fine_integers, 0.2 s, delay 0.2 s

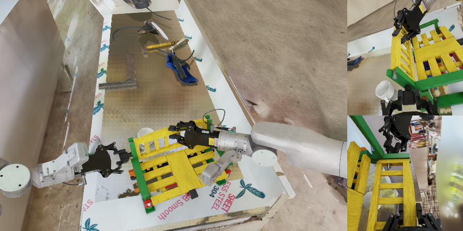R 528 9 179, 44 89 -14, 21 5 98, 23. L 492 170 140, 35 -88 -34, -90 -21 -37, 23. Camera 121 71 694, 68 -10 -73, -15 -99 0
52805,885,17853,6887,21230,19197,2267,49158,16969,13971,15723,-16263,14698,2321

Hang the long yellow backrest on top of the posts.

52799,897,17850,6892,21224,19196,0,49463,17008,14023,16504,-14200,12242,0
